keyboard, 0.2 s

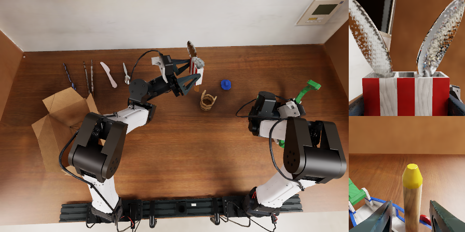R 485 693 270, 98 18 10, 11 -1 -99, 36. L 64 508 362, 90 -28 33, 29 -19 -94, 66. Camera 793, 0 93 36, 100 0 0

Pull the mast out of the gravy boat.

R> x17 L> x6
